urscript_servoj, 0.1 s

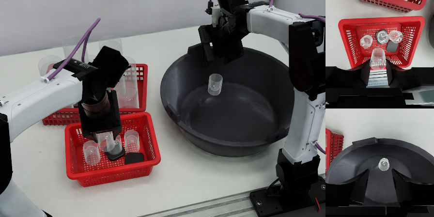R joints 6 98 76 -33 -4 5, 412 -243 126, 57 13 -81, 9 -99 -10, 63. L joints -45 80 64 -54 -14 -40, 212 115 129, 39 -7 -92, -7 -100 5, 40. Camera -434 140 885, 67 -18 -72, -26 -97 0
servoj([0.1118, 1.7039, 1.3248, -0.5769, -0.0776, 0.0805]) # right
rq_move(78) # right
servoj([-0.7915, 1.3922, 1.1206, -0.9466, -0.2359, -0.6902]) # left
rq_move(144) # left

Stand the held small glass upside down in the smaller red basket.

servoj([0.1430, 1.7136, 1.2397, -0.5167, 0.0079, 0.0691]) # right
rq_move(81) # right
servoj([-0.7965, 1.4064, 1.0953, -0.9730, -0.2629, -0.7172]) # left
rq_move(255) # left
